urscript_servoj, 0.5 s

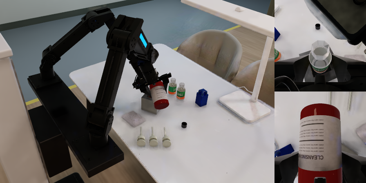R joints 30 124 78 -31 23 -28, 398 -91 152, 34 -21 -92, -76 52 -39, 63. L joints -17 143 83 -3 46 -125, 431 -11 109, 8 -77 -64, -99 -10 0, 44. Camera -269 -857 871, 47 67 -57, 82 -58 0
servoj([0.5300, 2.1602, 1.3531, -0.5439, 0.3968, -0.4877]) # right
rq_move(64) # right
servoj([-0.2980, 2.4904, 1.4572, -0.0446, 0.8009, -2.1754]) # left
rq_move(120) # left

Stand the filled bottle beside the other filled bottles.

servoj([0.4874, 1.9550, 0.9328, 0.0016, 0.3054, -0.3027]) # right
rq_move(103) # right
servoj([-0.2980, 2.4904, 1.4572, -0.0456, 0.8009, -2.1754]) # left
rq_move(163) # left
